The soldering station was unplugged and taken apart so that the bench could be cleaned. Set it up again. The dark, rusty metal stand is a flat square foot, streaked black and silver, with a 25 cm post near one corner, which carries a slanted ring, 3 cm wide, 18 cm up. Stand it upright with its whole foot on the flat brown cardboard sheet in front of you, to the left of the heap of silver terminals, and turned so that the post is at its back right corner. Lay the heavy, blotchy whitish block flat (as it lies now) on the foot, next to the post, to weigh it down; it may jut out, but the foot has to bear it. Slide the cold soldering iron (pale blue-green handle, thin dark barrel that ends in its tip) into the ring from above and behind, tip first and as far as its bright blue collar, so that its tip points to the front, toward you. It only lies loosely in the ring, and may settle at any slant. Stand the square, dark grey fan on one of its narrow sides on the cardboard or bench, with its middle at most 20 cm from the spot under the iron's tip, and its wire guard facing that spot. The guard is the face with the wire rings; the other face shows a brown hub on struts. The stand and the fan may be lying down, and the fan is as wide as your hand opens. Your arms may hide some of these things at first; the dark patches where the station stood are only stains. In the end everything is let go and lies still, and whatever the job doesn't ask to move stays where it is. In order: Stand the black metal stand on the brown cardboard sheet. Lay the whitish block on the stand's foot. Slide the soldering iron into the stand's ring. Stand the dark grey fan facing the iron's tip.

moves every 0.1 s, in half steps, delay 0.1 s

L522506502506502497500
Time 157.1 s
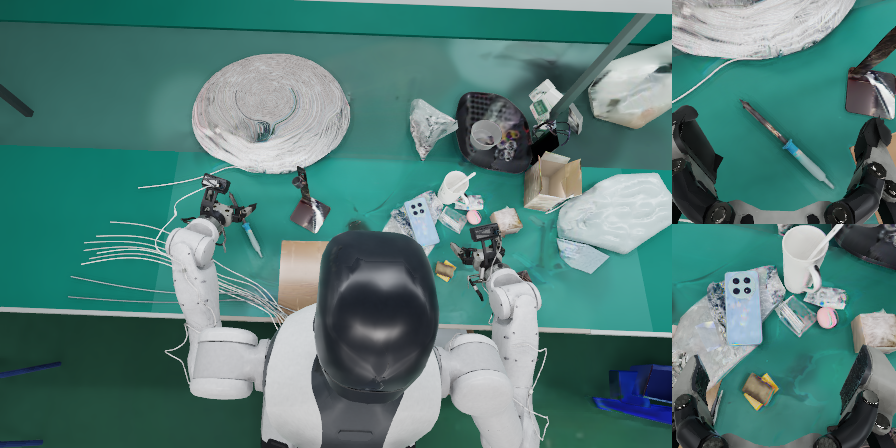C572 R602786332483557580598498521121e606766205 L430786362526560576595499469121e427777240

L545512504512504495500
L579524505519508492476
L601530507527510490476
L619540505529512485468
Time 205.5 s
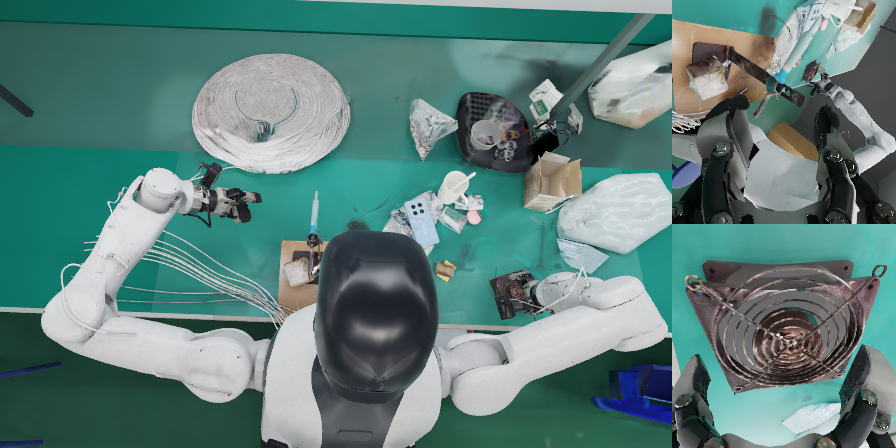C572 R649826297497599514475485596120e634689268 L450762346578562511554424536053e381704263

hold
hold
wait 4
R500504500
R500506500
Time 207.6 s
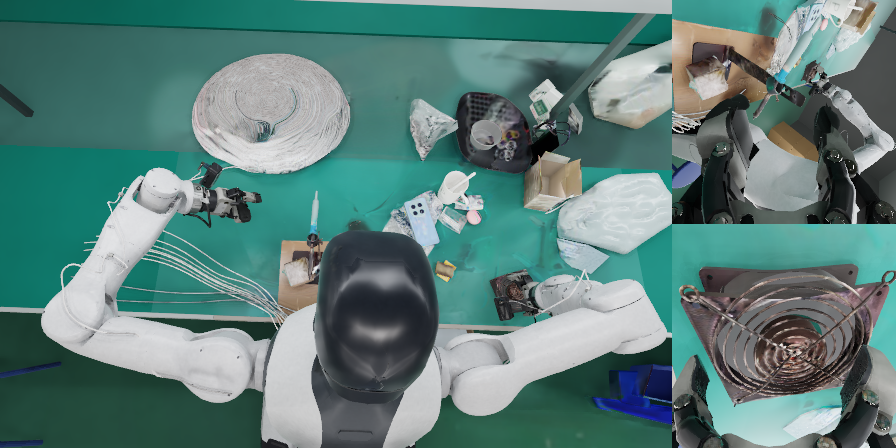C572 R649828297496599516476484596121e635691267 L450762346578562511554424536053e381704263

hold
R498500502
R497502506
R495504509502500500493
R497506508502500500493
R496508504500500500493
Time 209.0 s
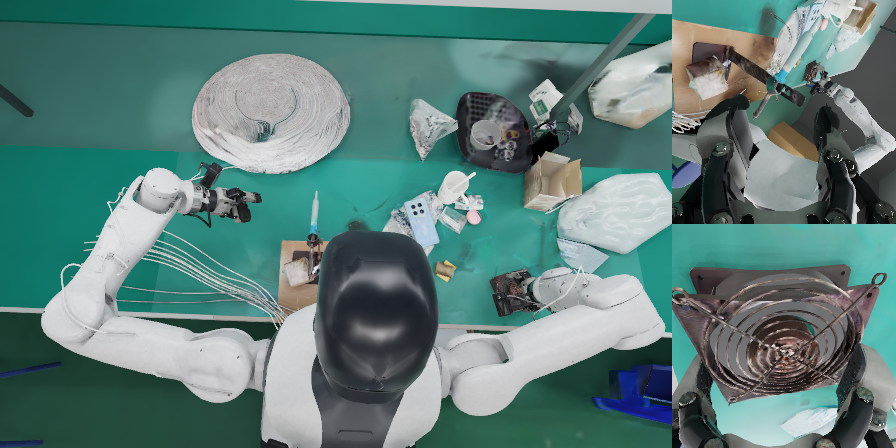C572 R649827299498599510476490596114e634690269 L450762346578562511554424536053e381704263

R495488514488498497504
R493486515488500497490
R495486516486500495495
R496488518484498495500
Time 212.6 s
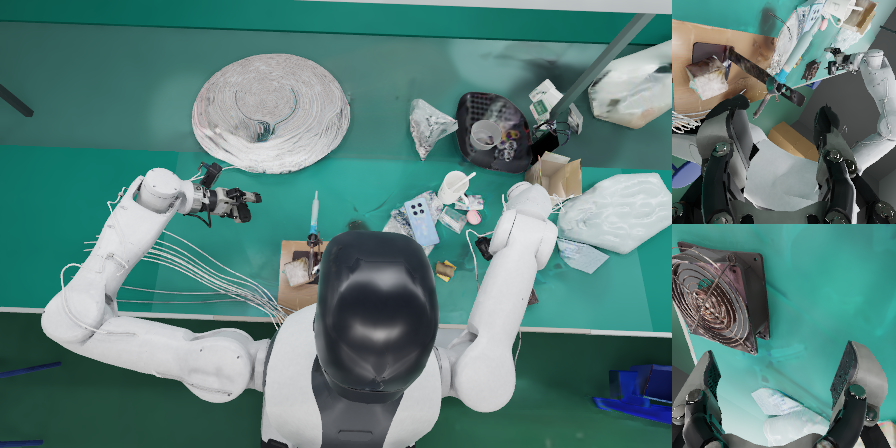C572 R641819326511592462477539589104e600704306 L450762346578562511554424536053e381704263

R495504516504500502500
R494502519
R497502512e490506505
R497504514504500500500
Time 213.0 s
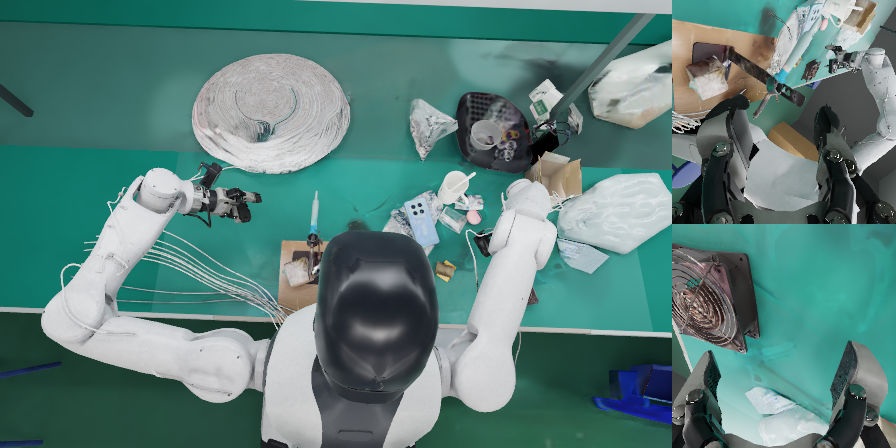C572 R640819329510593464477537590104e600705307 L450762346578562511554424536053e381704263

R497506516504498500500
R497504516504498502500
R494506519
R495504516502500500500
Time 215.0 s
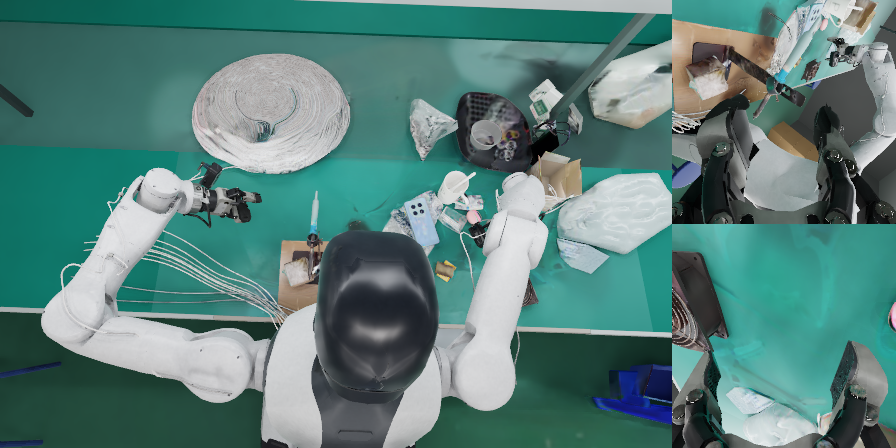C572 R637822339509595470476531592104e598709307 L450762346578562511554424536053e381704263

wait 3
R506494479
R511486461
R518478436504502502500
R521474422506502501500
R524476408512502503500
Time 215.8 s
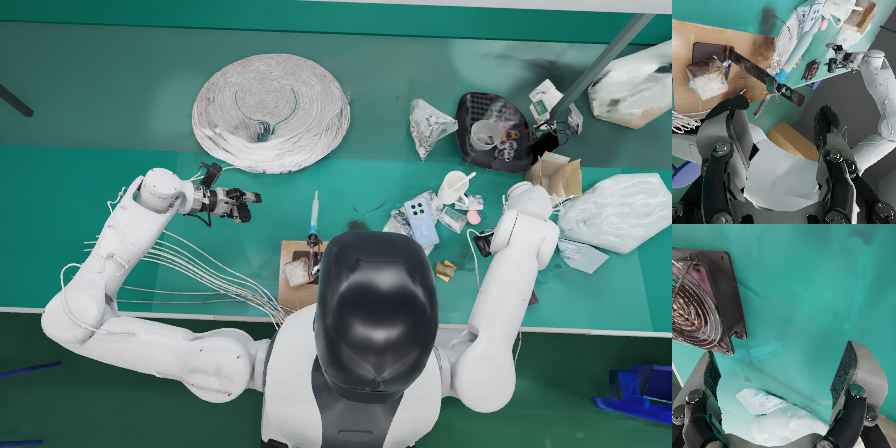C572 R640820329509596472475529592104e601701305 L450762346578562511554424536053e381704263

R522480410521502506500
R520490406529504511505
R520498408539504513505
R517504416539506513507
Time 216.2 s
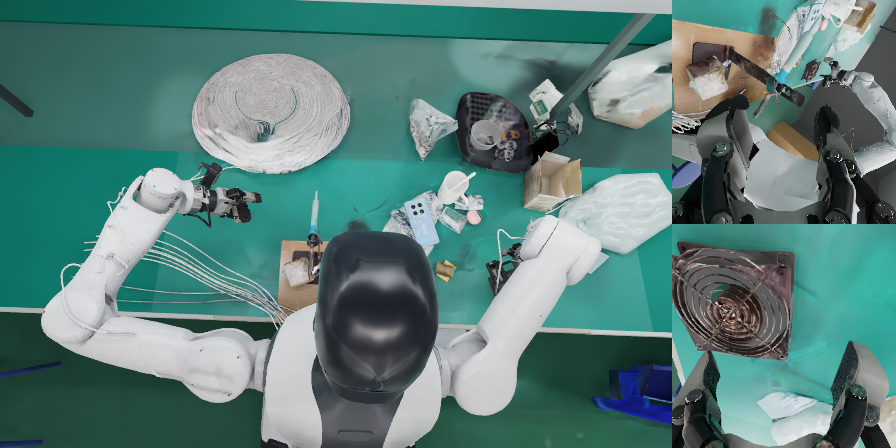C572 R645817312505599491473510596106e610687295 L450762346578562511554424536053e381704263

R514508427537506513505
R510506449529504509500
R508506459519504506500
R505502486510502503500
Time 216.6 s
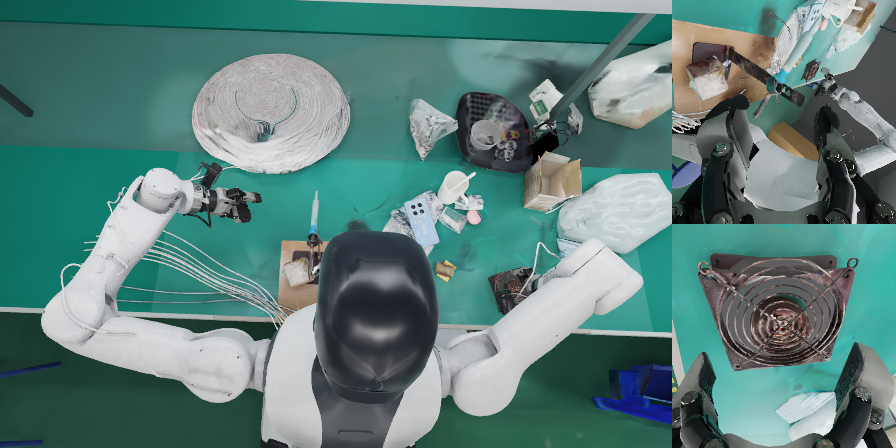C572 R648819299497599515475485596111e621683283 L450762346578562511554424536053e381704263

R501500492
hold
hold
hold
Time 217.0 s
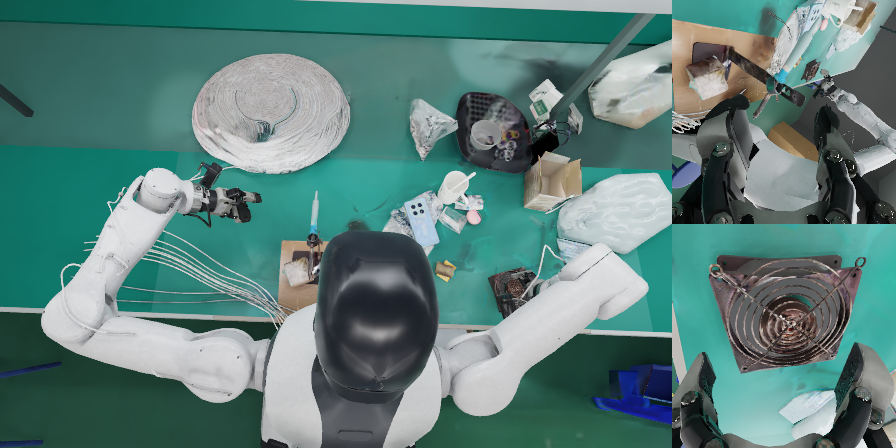C572 R648819298496598517476482595111e623683281 L450762346578562511554424536053e381704263

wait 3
R500506500
R500510500
R500514500
R500510502
R500510502
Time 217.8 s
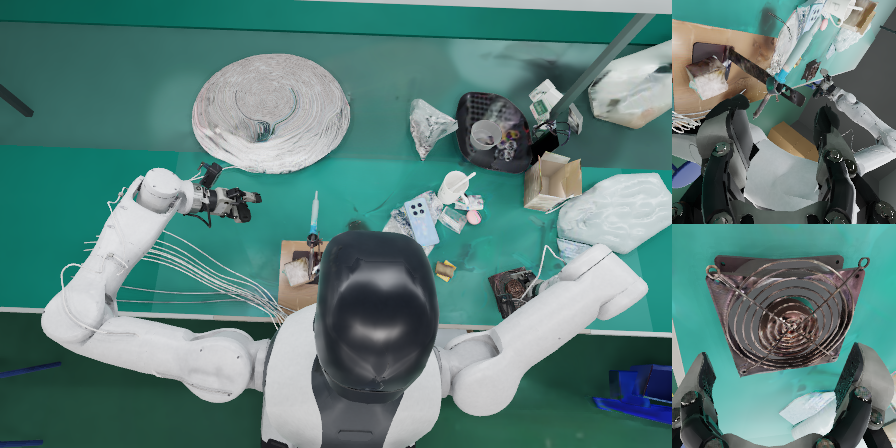C572 R648820298496598518476482595111e624685281 L450762346578562511554424536053e381704263

R500512500
R500514498
R498510500
R498510502
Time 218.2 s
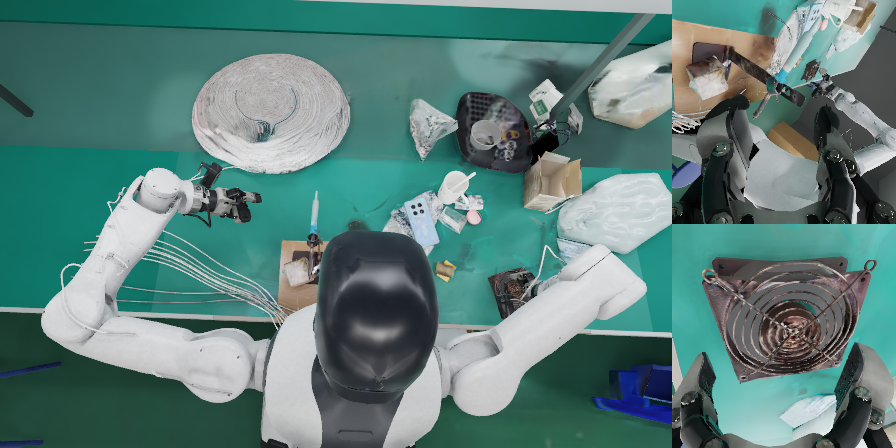C572 R648822298496598518476482595111e624686282 L450762346578562511554424536053e381704263

R500512500
R500514498
R500510500
R498510504
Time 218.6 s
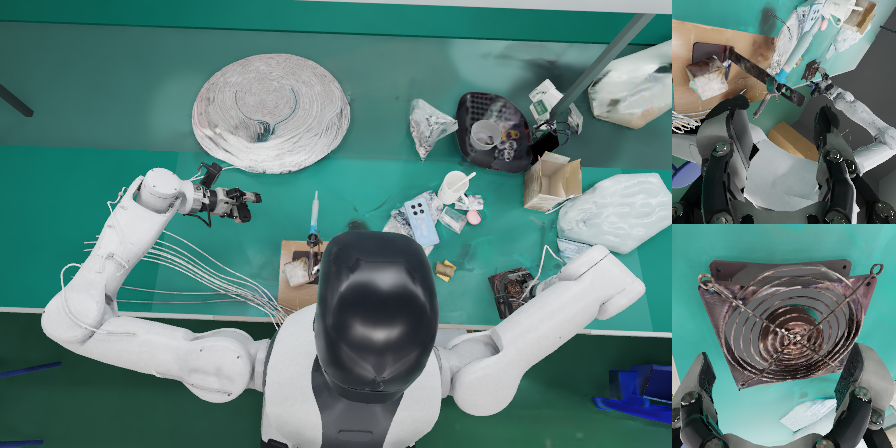C572 R648824298496598518476482595111e625688282 L450762346578562511554424536053e381704263

R498512504
R499510506
R499506506
R497504510
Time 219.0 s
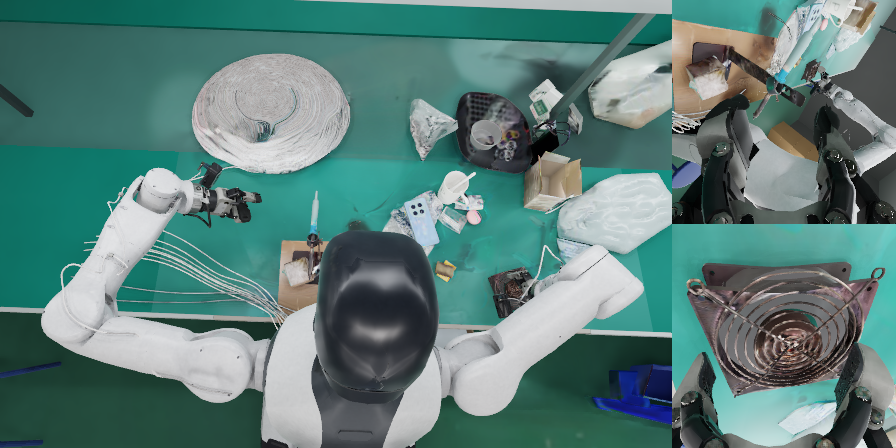C572 R648826299496598518476482595111e625689282 L450762346578562511554424536053e381704263

R497502508
R499502510
R499500510
R497500510
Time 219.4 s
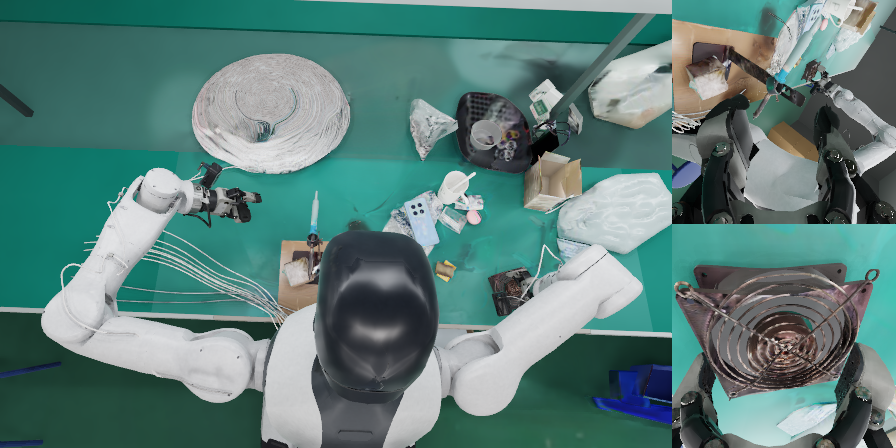C572 R648826300496598517476483596112e625690283 L450762346578562511554424536053e381704263

R497500510
R500500500
hold
R500498500
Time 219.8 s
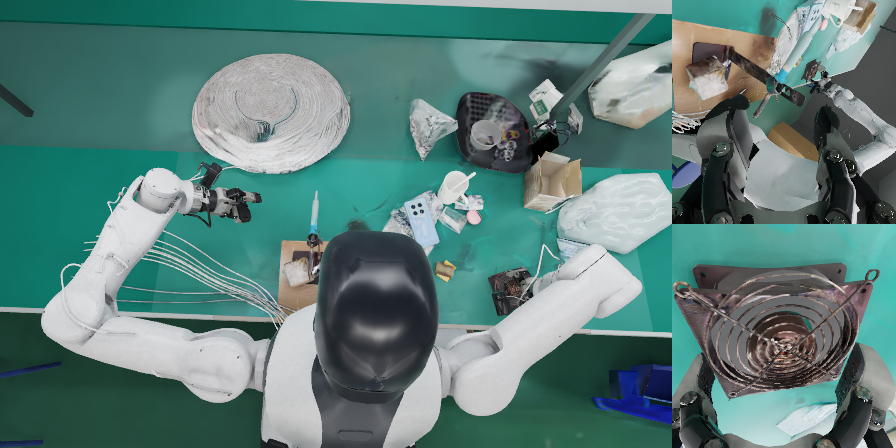C572 R648826300496598517476482595113e625690283 L450762346578562511554424536053e381704263

hold
hold
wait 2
R498502498498502500494
R498506500500502502494
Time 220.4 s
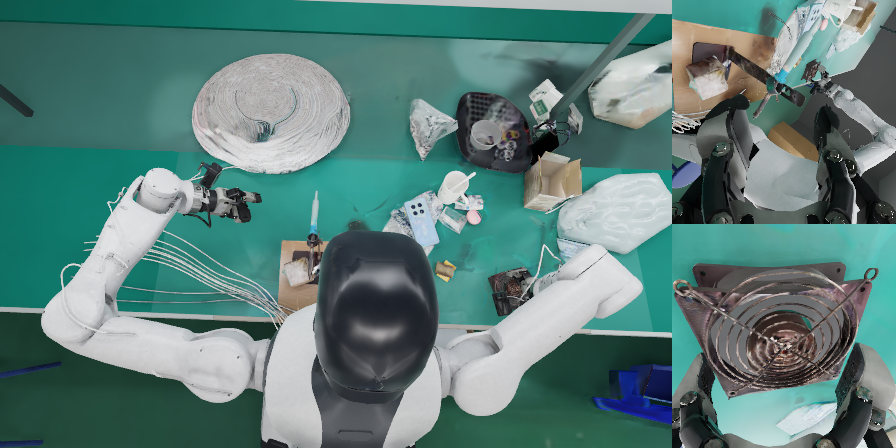C572 R648826300496598517476482595112e625690283 L450762346578562511554424536053e381704263

R498508502
R498508502
R496504504
R498504504
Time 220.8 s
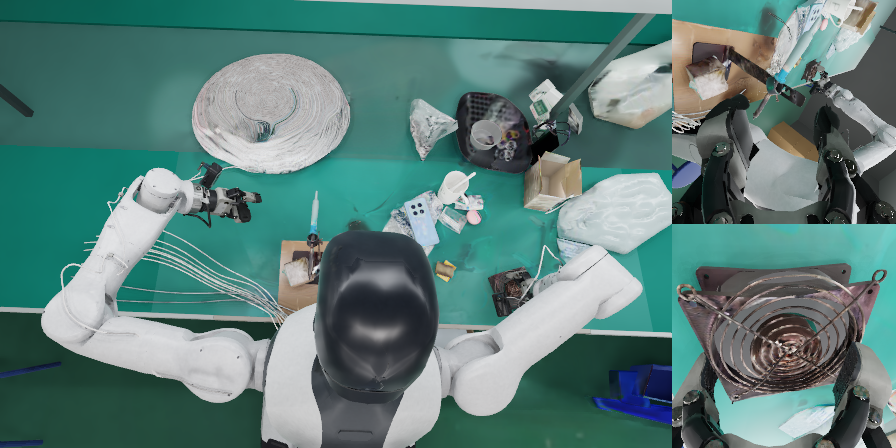C572 R648827300496598517477482596108e626690282 L450762346578562511554424536053e381704263

R498504504
R497504506
R496504504
R498502502
R498496500502500500488
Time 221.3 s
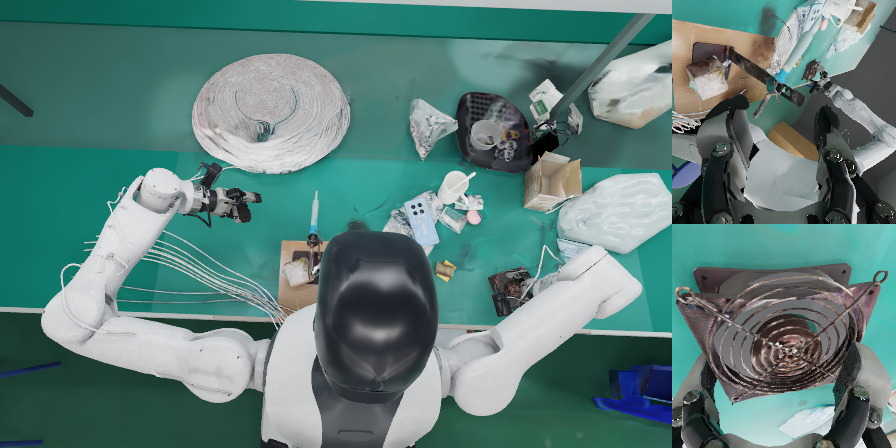C572 R648827300496598517477482596108e626691282 L450762346578562511554424536053e381704263

R500492498502500500488
R498496498502500500490
R498498502500500500495
hold
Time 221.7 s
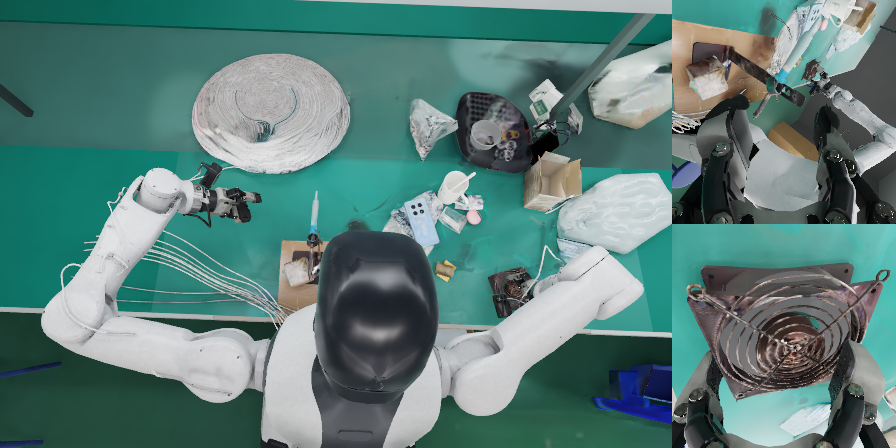C572 R648827299496598518477481595100e626690282 L450762346578562511554424536053e381704263

R498500504
R498502504
R499504506
R498502504
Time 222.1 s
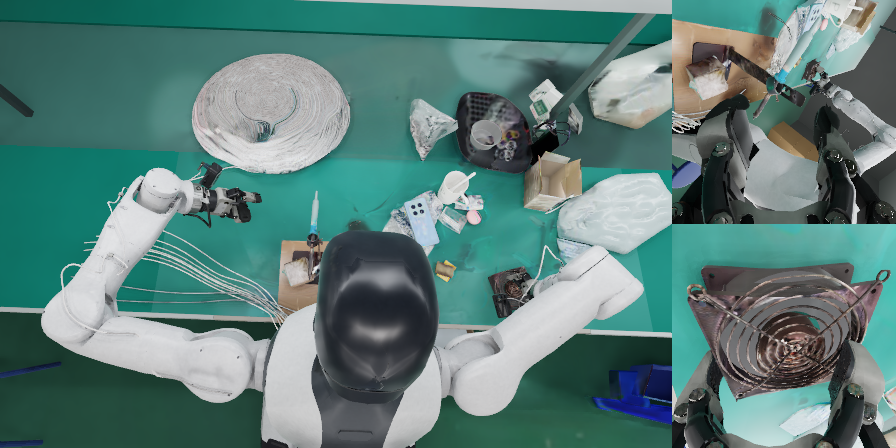C572 R648827299496598518477482596100e626690282 L450762346578562511554424536053e381704263

R498500504
R498496502
R500494500
R500496502
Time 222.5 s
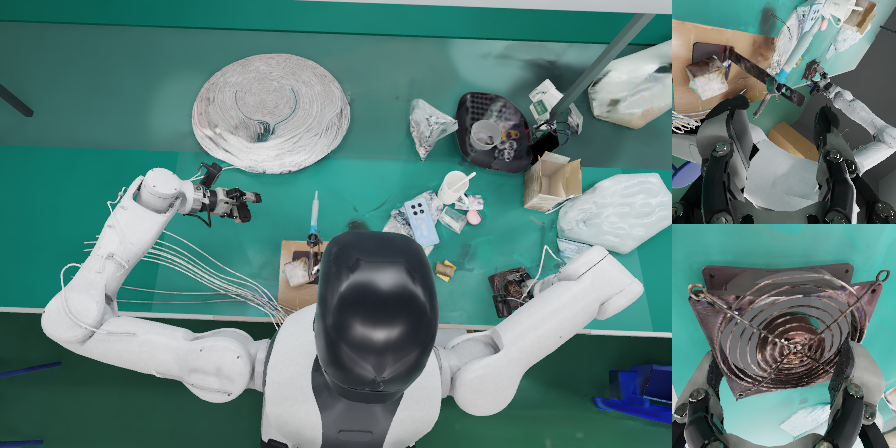C572 R648826299496598518477482596099e626690282 L450762346578562511554424536053e381704263

R500500504
R500504504
R501506506
R499506506
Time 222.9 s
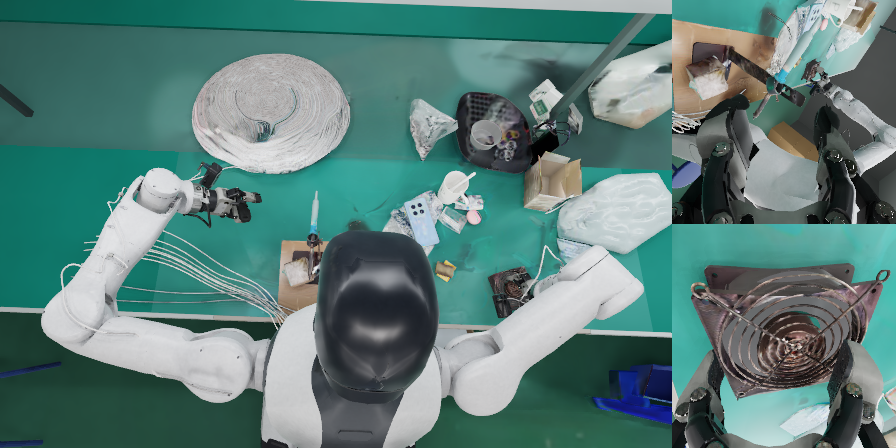C572 R648826299496598518477482596098e626690282 L450762346578562511554424536053e381704263

R498502504
R500498504
R499496506
R499494508496500498500
R499496512494500499500
R497500516494500499500
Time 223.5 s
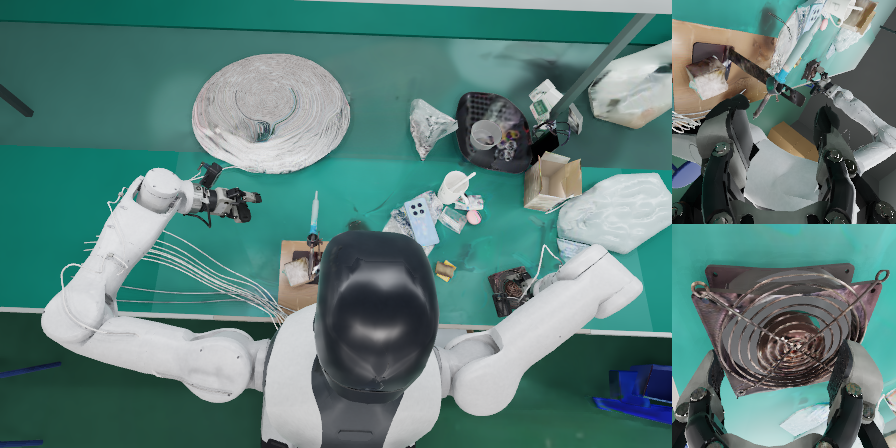C572 R648826299496599515477484596098e625689283 L450762346578562511554424536053e381704263

R497500516492500497500
R496496518490500497500
R496488518490500497500
R496484518492498497500
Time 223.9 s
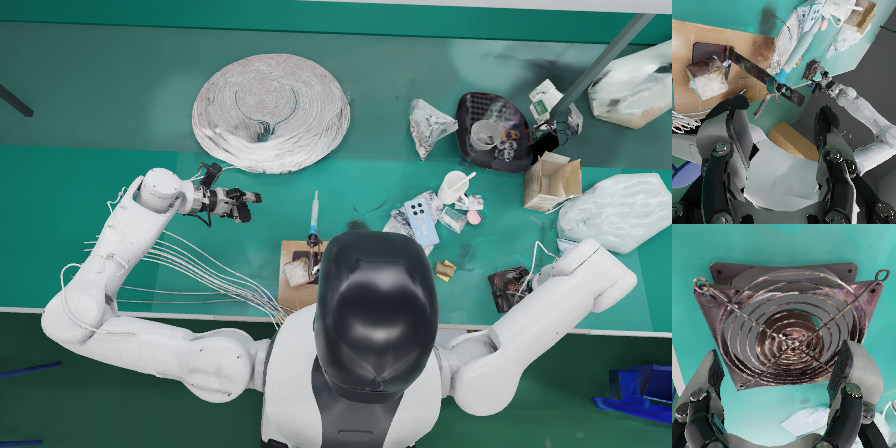C572 R647825300498600507477493597098e622688286 L450762346578562511554424536053e381704263

R497484516488498497500
R499488514486500495500
R499494516483500493500
R497498514482500496500
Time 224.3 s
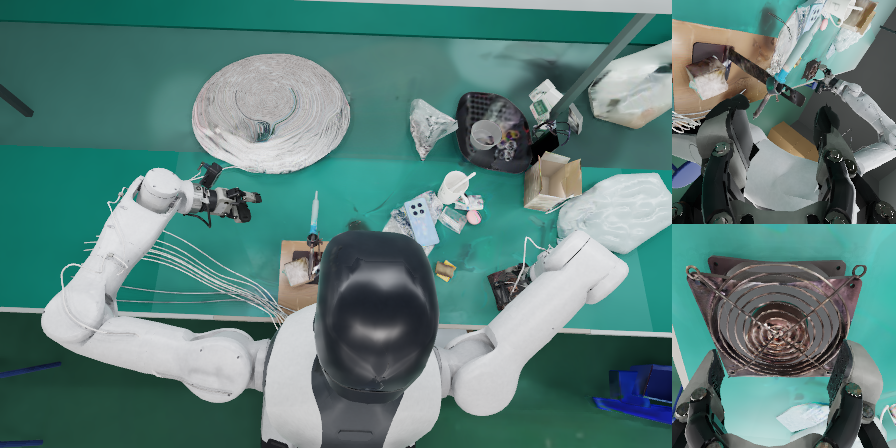C572 R647822303501600497477503597097e618687289 L450762346578562511554424536053e381704263

R497498516484498495500
R497498514484498495500
R497500508490500497500
R501504506
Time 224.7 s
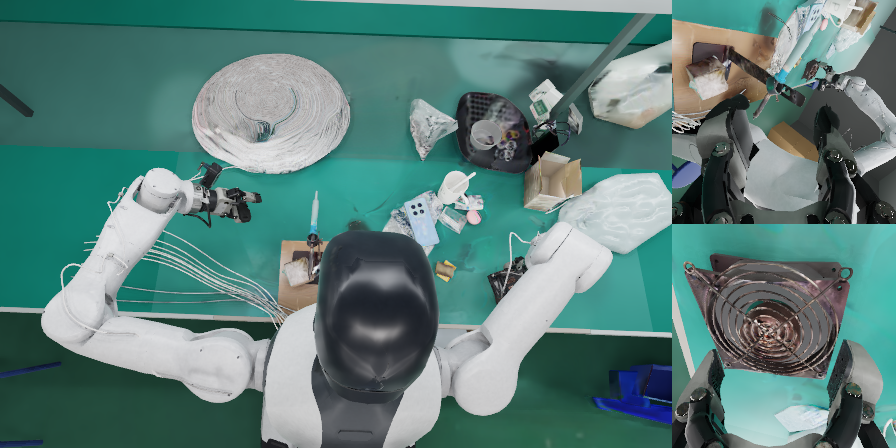C572 R646822305503599486477514596097e614689294 L450762346578562511554424536053e381704263

R502508500
R500508502
R500508502
R500508502
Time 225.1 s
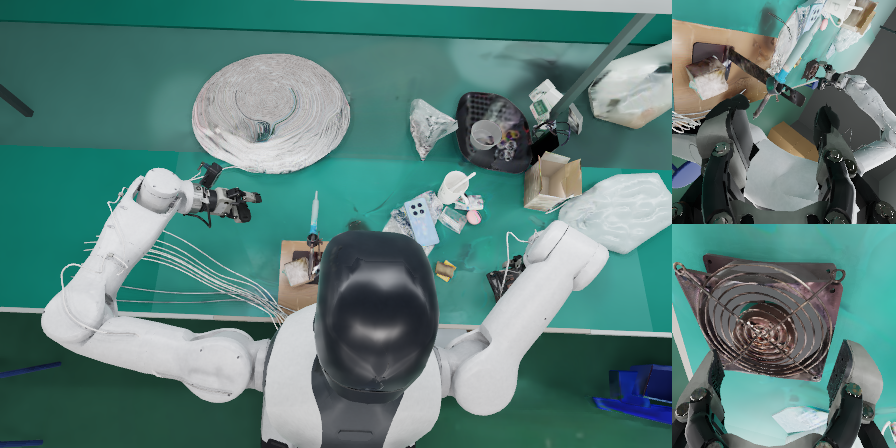C572 R646823306504599485477515596097e613690295 L450762346578562511554424536053e381704263

R500510502e498494498
R500510500e500490496
R500510500e498488496
R502510500e496486496
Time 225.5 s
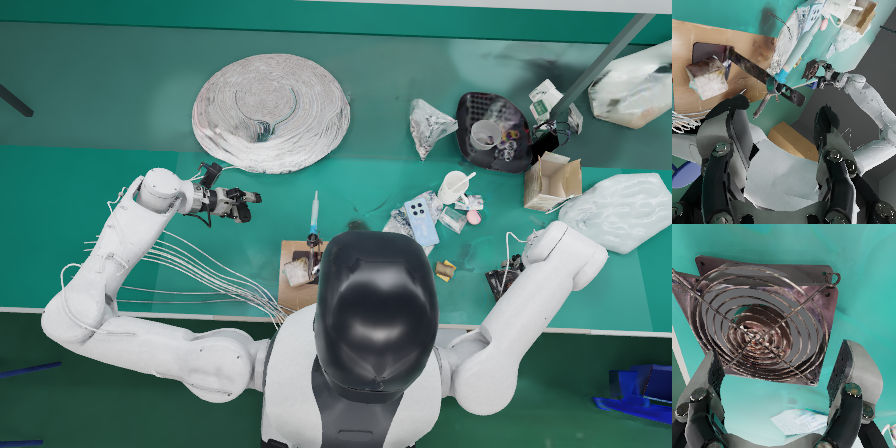C572 R646824307504599485477515596097e613692295 L450762346578562511554424536053e381704263

R502508502e494482497
R500508502e494480497
R500510502e492476497
R502508498e491474495
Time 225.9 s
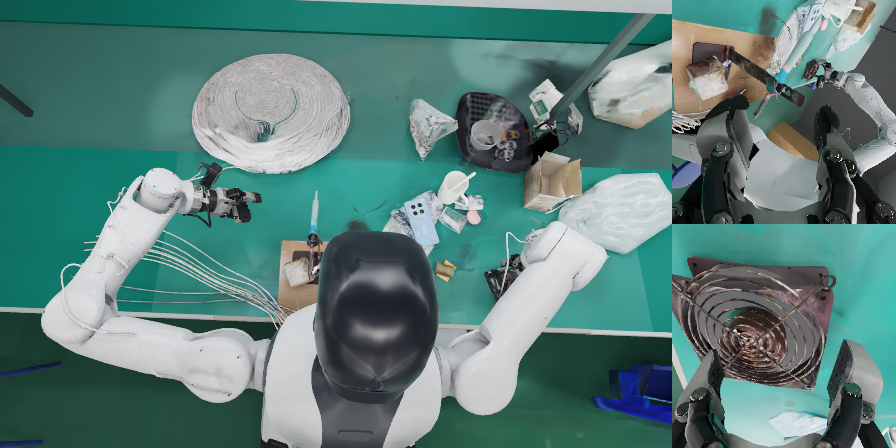C572 R646825308504599485477515596097e614693295 L450762346578562511554424536053e381704263

R502504498e491472495
R502504498e491470495
R502504498e491470495
R505504488492500497508
R508502479486498495508
R508504473486500497509
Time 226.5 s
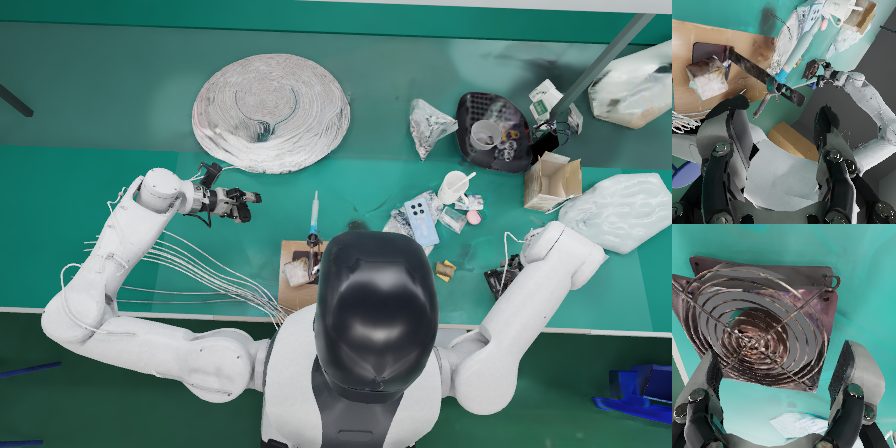C572 R646826307505598482477519595102e613694296 L450762346578562511554424536053e381704263

R508506475488502497505
R511506467492506497500
R512504459496512498500
R513504445496518498500
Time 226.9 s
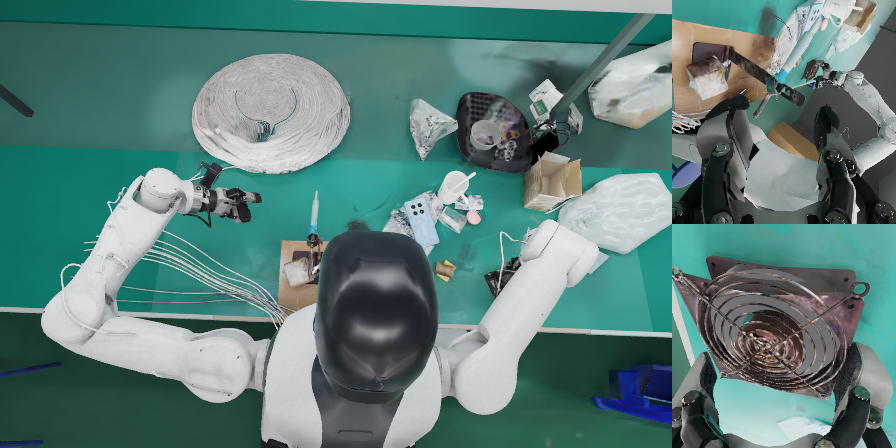C572 R647827303506597476479524595109e613696297 L450762346578562511554424536053e381704263

R513502445496518498500
R509500465496510500500
R507500469498510500500
R507500467498512500500
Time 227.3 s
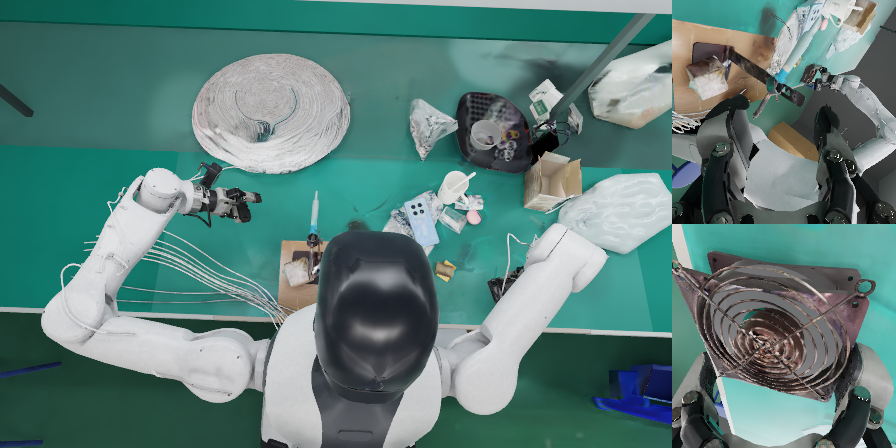C572 R649827296504597475488525596110e615695295 L450762346578562511554424536053e381704263

R507500465498510498500
R505500471498508498500
R504500478498508500500
R504500478498506500500
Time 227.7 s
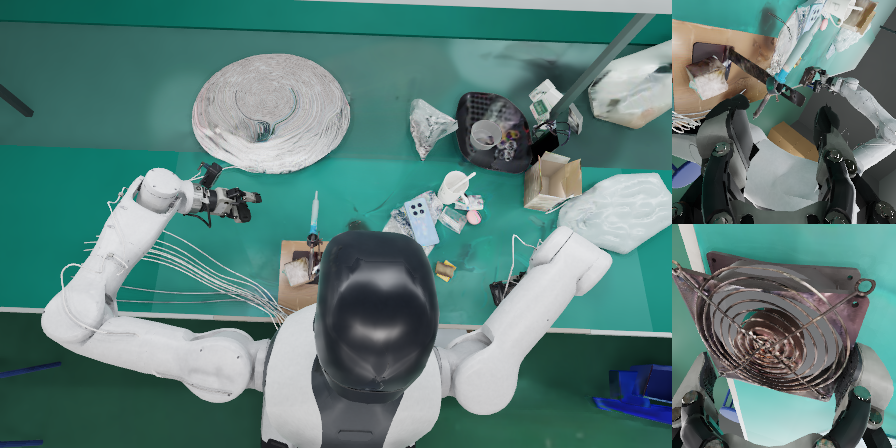C572 R649827292503597475494525597110e617695293 L450762346578562511554424536053e381704263

R504500478496506500500
R504500478496506500500
R504500476498508500500
R504500478498506498500
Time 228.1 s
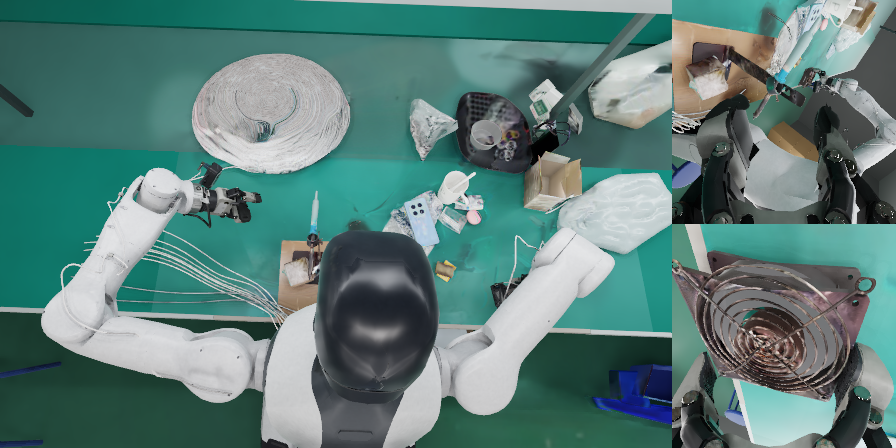C572 R650827290501597475497525597110e618694292 L450762346578562511554424536053e381704263

R503500484
R501500488
R501500488
R501500490
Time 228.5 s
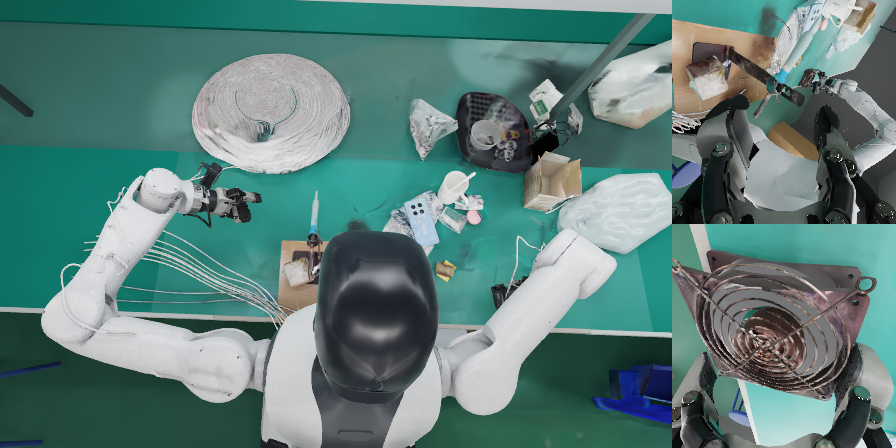C572 R650827289501597475498525597110e618694292 L450762346578562511554424536053e381704263

R501500490
R501500490
R501500490
R501500494
R500500496
R500500496
R501500486498502500500
R500502476
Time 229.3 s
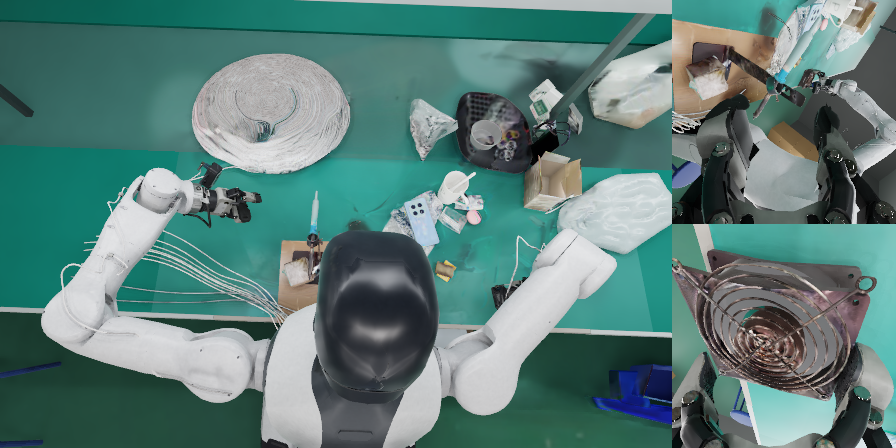C572 R650827288501597474499526597110e619694292 L450762346578562511554424536053e381704263

R500502472500504500500
R498502474
R498502474500504500500
R498502474500506502500
